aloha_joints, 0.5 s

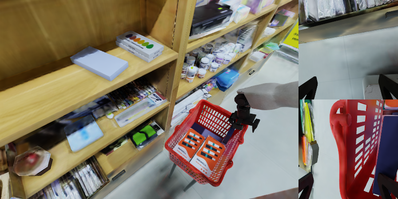R joints -15 -87 63 85 10 14 68, 226 -667 -382, -45 -6 -89, 86 24 -46, 90. L joints -32 8 0 -99 0 38 0, 313 280 -546, 49 7 -87, -7 -99 -12, 83. Torso joints -253. Base. Head -34 50. Camera 182 17 373, 53 -36 -77, -56 -83 0
[-0.559, 0.143, -0.003, -1.727, 0.003, 0.660, -0.006, 0.92, -0.258, -1.517, 1.101, 1.483, 0.178, 0.242, 1.178, 1.00, -0.253, 0.000, 0.000, 0.000, -0.592, 0.876]

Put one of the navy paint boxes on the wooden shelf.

[-0.559, 0.143, -0.003, -1.727, 0.003, 0.660, -0.006, 0.92, -0.241, -1.536, 1.115, 1.499, 0.176, 0.244, 1.139, 1.00, -0.253, 0.000, 0.000, 0.000, -0.592, 0.878]
